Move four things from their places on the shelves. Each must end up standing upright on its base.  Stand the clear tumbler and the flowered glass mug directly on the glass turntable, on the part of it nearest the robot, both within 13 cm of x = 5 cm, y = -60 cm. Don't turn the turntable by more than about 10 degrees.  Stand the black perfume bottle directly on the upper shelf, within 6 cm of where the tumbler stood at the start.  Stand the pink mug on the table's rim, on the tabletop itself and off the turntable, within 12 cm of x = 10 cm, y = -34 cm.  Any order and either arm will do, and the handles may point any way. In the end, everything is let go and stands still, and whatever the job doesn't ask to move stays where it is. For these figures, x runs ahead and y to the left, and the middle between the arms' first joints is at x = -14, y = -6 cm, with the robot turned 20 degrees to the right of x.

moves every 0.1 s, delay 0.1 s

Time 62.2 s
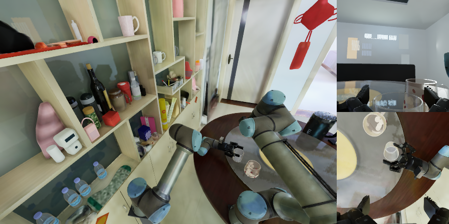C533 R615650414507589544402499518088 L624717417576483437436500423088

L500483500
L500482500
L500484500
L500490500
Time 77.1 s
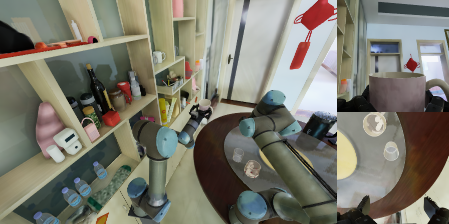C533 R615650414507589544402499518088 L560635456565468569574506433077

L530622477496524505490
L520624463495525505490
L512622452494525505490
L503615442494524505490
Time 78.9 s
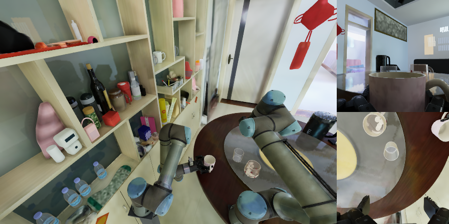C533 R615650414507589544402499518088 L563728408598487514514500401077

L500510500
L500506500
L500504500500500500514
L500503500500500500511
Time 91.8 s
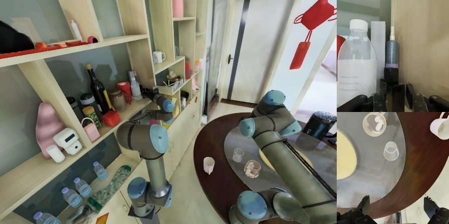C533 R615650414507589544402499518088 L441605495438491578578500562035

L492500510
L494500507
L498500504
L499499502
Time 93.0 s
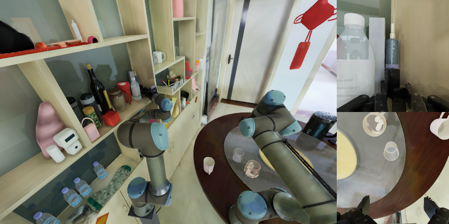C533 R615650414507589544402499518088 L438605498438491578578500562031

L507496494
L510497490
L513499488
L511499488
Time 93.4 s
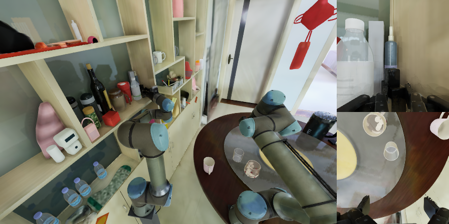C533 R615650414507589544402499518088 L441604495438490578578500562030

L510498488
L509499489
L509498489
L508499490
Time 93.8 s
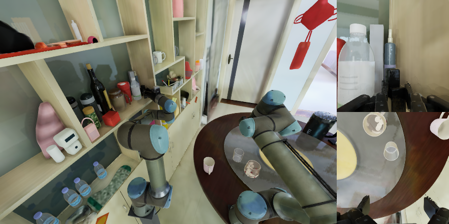C533 R615650414507589544402499518088 L444604492438490578578500562030

L506498491
L505499492
L505498492
L505499492
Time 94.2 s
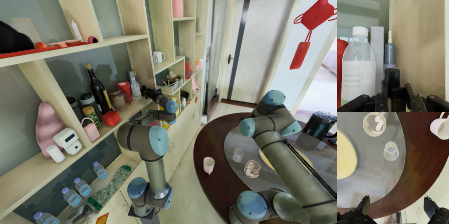C533 R615650414507589544402499518088 L447604490438490578578500562030

L504498492
L504499493
L503498493
L503499494
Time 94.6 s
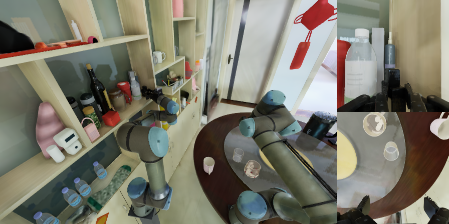C533 R615650414507589544402499518088 L449604487438490578578500562030

L502498495
L502499496
L502498495
L502499495
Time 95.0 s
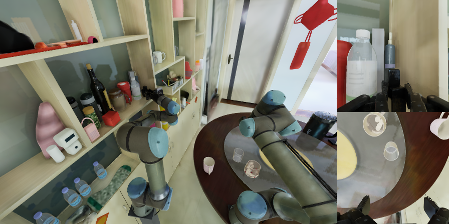C533 R615650414507589544402499518088 L449604486438490578578500562030

L502498495
L501499496
L501499496
L501499496
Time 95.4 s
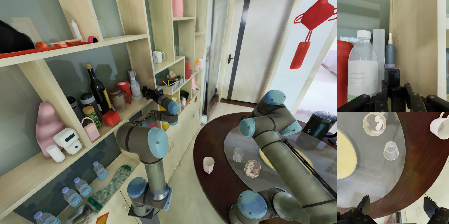C533 R615650414507589544402499518088 L450604485438490578578500562030

L501498495
L501498495
L501499496
L501499496
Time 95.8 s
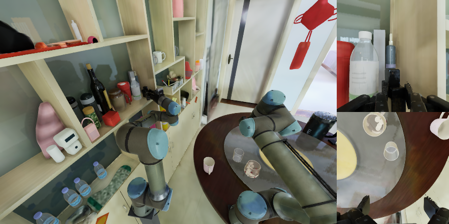C533 R615650414507589544402499518088 L450604484438490578578500562030

L501499496
L502499495
L502499496
L501499497
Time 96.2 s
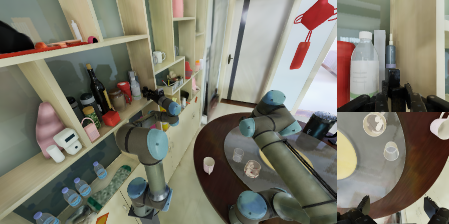C533 R615650414507589544402499518088 L451604483438490578578500562030

L500498498
L499498498
L499498498
L500499498
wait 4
L499501499
L499502500499500499490
L499502500499500499523
L500501500499500499523
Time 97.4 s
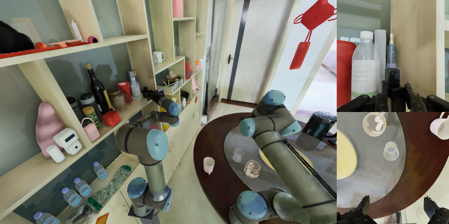C533 R615650414507589544402499518088 L451604483438491578578500562030

L500500499500500500523
L500500500500500500513
L496501503499498499500
L492502506498496498500
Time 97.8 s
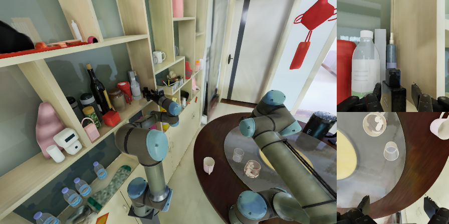C533 R615650414507589544402499518088 L451604483438491578578500563052

L490502508498495498500
L492502507498496499500
L493502506498496499500
L494503506498496498500
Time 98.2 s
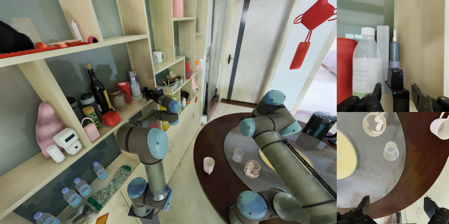C533 R615650414507589544402499518088 L448605485434494575575500566052

L494503506498496498500
L494502506499497498500
L494502506499497499500
L495502505
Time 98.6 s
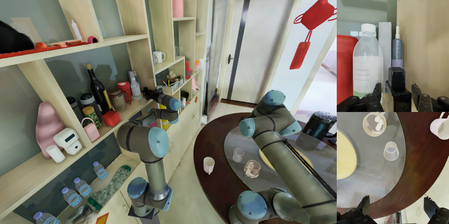C533 R615650414507589544402499518088 L445606487430497571571499570052

L497501503499499500460
L499500502499500500460
L500500501499500500460
L500500500500500499468
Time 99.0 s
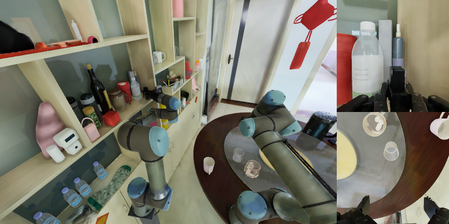C533 R615650414507589544402499518088 L445606488429498571571501571027

L500499500500500499474
L500499500500500500474
L501495499501500502474
L502491498503500503490
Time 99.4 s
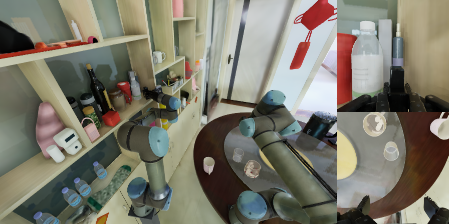C533 R615650414507589544402499518088 L445606487429498571571500571026

L504489498504500503490
L504489498504500503490
L503493499
L501497500
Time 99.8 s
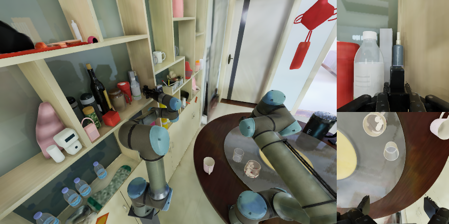C533 R615650414507589544402499518088 L446602486430493571571500571026

hold
hold
L502492500
L509471498500501501490
L517439492500503502490
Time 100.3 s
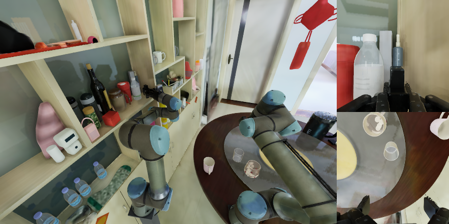C533 R615650414507589544402499518088 L447599486430492571571500570026

L524406480501504503490
L525382465502505503490
L522367448503506503490
L513361430503507503490
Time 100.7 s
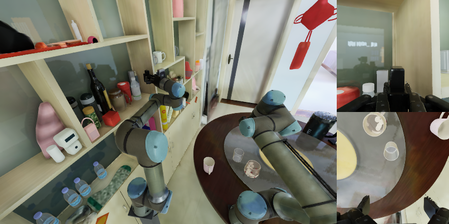C533 R615650414507589544402499518088 L455567478434489574574502567026

L505410449502504502490
L498415440501504502490
L491413429501504503490
L490422435501504502490
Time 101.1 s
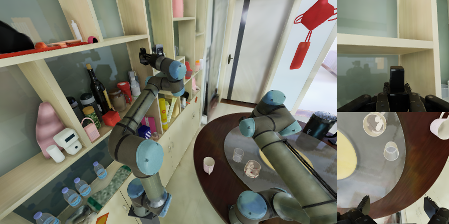C533 R615650414507589544402499518088 L456524453440485578579503561026

L484436437501503502490
L480445438501503501490
L474436425502503501490
L481462451
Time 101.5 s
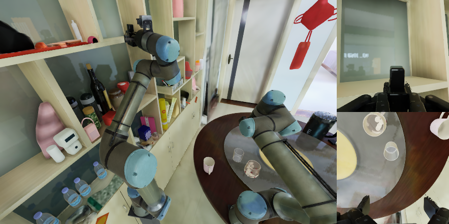C533 R615650414507589544402499518088 L449501429443482580581503558026

L491484478
L497496494
hold
hold
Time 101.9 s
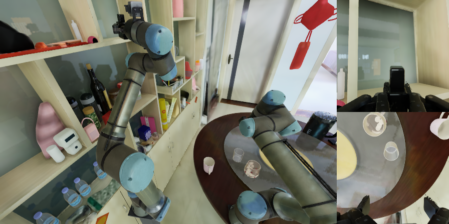C533 R615650414507589544402499518088 L446497424443482580581503558026

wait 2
L499496507
L497490529500499500490
L489484557499497499490
L478486580497495497490
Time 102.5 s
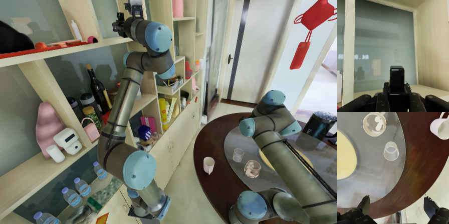C533 R615650414507589544402499518088 L445494432442482580581503559026

L465493586496494494490
L459501576496495492490
L466505552497496493490
L482504524498498496490
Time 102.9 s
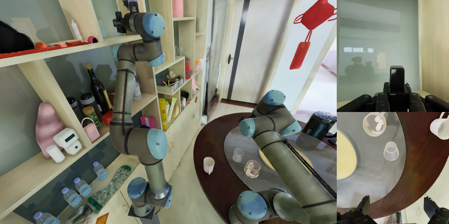C533 R615650414507589544402499518088 L434492457437490577577501564026

L496502507
hold
hold
hold
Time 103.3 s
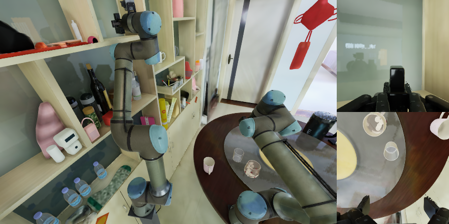C533 R615650414507589544402499518088 L431493461436493576576500564026

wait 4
L499503501499500499490
L498506502498500498490
L497509503497500498490
L497508502497500498490
L497506501497500498490
L498504500
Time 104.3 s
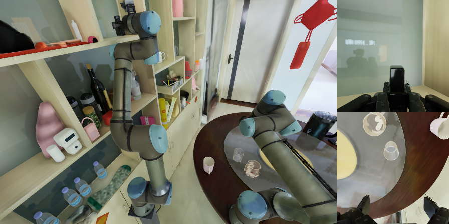C533 R615650414507589544402499518088 L430497463435498576576500565026

L499503499
L500503499500500500540
L500501498500500500540
L500500498500500500540
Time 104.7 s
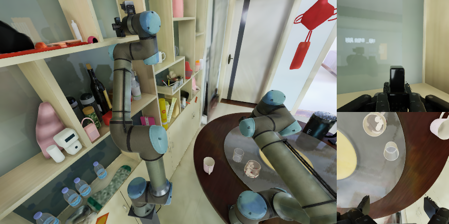C533 R615650414507589544402499518088 L430497463435499576576500565037

L500500499500500500540
L500493499502500502538
L500487498504500503525
L500483499505500505512
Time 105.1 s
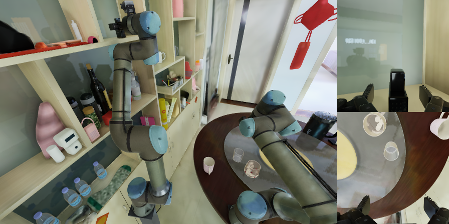C533 R615650414507589544402499518088 L430495463435496576576500565088

L500488500504500503500
L500493501502500502500
hold
hold
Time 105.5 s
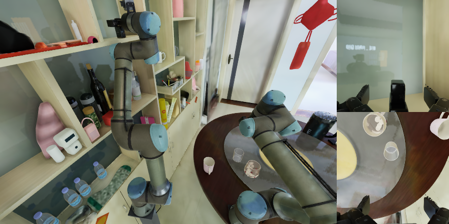C533 R615650414507589544402499518088 L430492462436491576576500565088

hold
hold
L507499492501502501500
L525495471503506503500
L542491443505510505500
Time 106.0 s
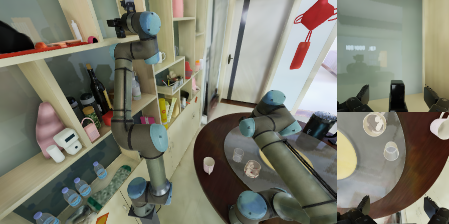C533 R615650414507589544402499518088 L432492461437490577577500564088

L546491422507512505500
L536496423507511504500
L521500443505508502500
L508500472502504501500
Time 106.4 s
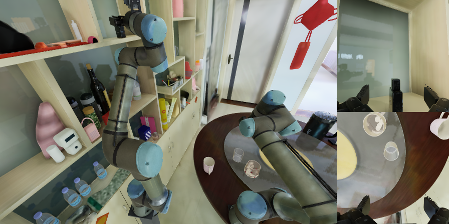C533 R615650414507589544402499518088 L446490437448481583585500553088

L501500492
hold
hold
hold
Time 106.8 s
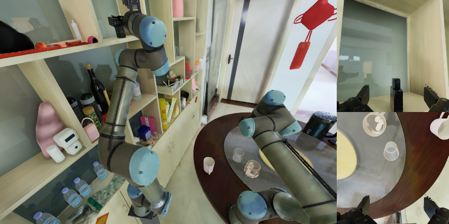C533 R615650414507589544402499518088 L447490433450480584586500551088

hold
hold
hold
hold
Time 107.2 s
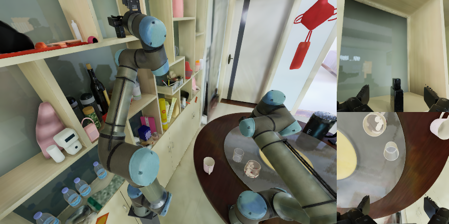C533 R615650414507589544402499518088 L447490432450479584586500551088

hold
hold
hold
hold
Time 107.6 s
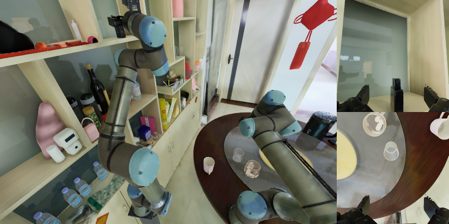C533 R615650414507589544402499518088 L447490432450479584586500551088

hold
hold
hold
hold
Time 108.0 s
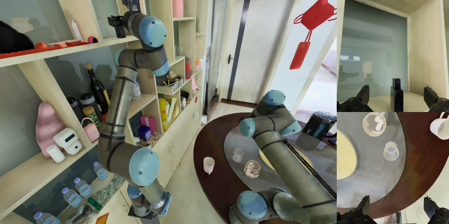C533 R615650414507589544402499518088 L447490432450479584586500551088

done
